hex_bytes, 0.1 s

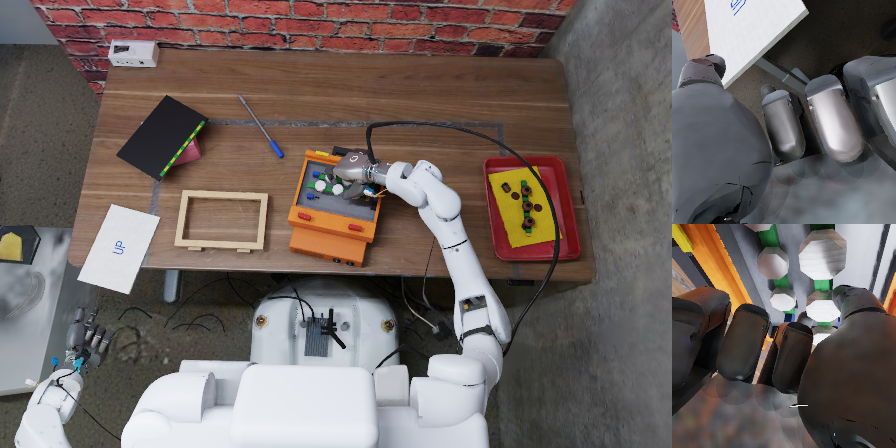R 20 1175 495, -26 96 -10, 47 4 -88, 26, tips -19 -138 247, -17 -173 247, -3 -137 150, 18 -140 143, 34 -152 127. L -630 1265 192, 13 8 99, 3 100 -9, 40, tips -48 142 239, -47 191 239, -19 146 142, 0 150 132, 19 159 122. Camera 1306, 1 95 32, 100 -1 0

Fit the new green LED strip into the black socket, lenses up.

8117FF830800800800DF8800800800800800800800800800800800800800800800800800800800800800956800800800800800800800800800800800800800800800
